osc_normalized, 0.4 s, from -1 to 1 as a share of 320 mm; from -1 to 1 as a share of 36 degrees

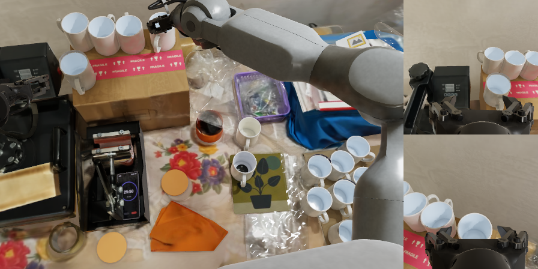R 800 2 389, 69 28 -67, 37 -93 -1, 89. L 604 332 463, 77 -4 -64, -6 -100 0, 89. Camera 110 17 1087, 42 -7 -91, -18 -98 0

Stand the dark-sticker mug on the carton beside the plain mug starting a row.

[-0.038, -0.087, 0.000, -0.001, 0.001, -0.025, -1.00, 0.000, 0.000, 0.000, 0.000, 0.000, 0.000, -1.00]
